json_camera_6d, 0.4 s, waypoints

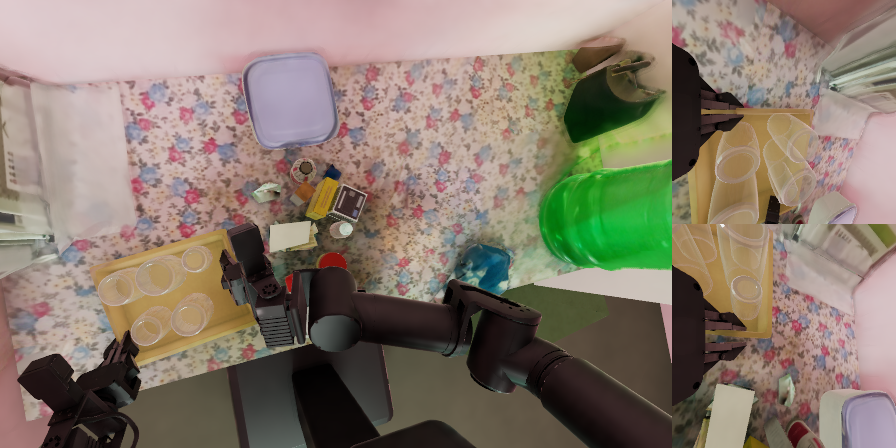R -202 62 711, -52 -36 77, 85 -34 41, 18. L -390 219 665, -19 -50 85, 95 -32 2, 6. Camera 782, 24 -5 -97
{"right": {"position": [-0.202, 0.062, 0.711], "rotation": [-0.118, -0.865, -0.487, 0.846, -0.345, 0.407], "gripper": 0.018}, "left": {"position": [-0.390, 0.219, 0.665], "rotation": [-0.263, -0.807, -0.529, 0.947, -0.322, 0.020], "gripper": 0.006}}

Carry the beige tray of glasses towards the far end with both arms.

{"right": {"position": [-0.204, 0.063, 0.711], "rotation": [-0.117, -0.864, -0.490, 0.844, -0.346, 0.409], "gripper": 0.000}, "left": {"position": [-0.389, 0.220, 0.667], "rotation": [-0.265, -0.809, -0.524, 0.946, -0.322, 0.018], "gripper": 0.000}}
